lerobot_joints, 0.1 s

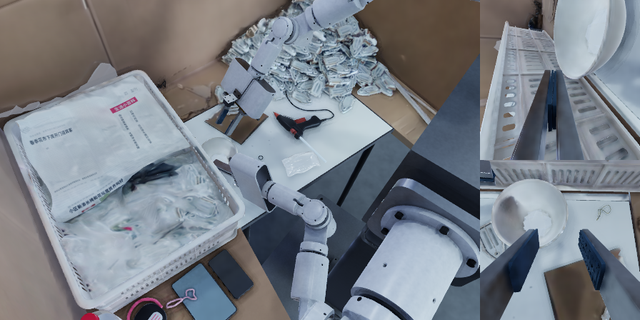R joints -6 103 103 40 34 33 -93, 544 13 99, 15 55 -82, 97 -26 0, 40. L joints -79 -102 154 -89 81 66 14, 475 121 88, 94 0 -35, -35 -1 -94, 0. Camera 83 498 985, 34 -41 -85, -77 -64 0
{"right_j1.pos": -6.0, "right_j2.pos": 102.5, "right_j3.pos": 102.6, "right_j4.pos": 40.3, "right_j5.pos": 33.9, "right_j6.pos": 33.3, "right_j7.pos": -92.8, "right_grip.pos": 43, "left_j1.pos": -79.0, "left_j2.pos": -102.3, "left_j3.pos": 154.1, "left_j4.pos": -88.6, "left_j5.pos": 80.7, "left_j6.pos": 66.3, "left_j7.pos": 14.5, "left_grip.pos": 0}

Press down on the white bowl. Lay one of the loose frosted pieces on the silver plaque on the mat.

{"right_j1.pos": -10.2, "right_j2.pos": 104.8, "right_j3.pos": 103.5, "right_j4.pos": 33.9, "right_j5.pos": 32.5, "right_j6.pos": 37.5, "right_j7.pos": -95.9, "right_grip.pos": 42, "left_j1.pos": -78.9, "left_j2.pos": -102.0, "left_j3.pos": 154.0, "left_j4.pos": -87.2, "left_j5.pos": 81.5, "left_j6.pos": 65.8, "left_j7.pos": 12.7, "left_grip.pos": 0}
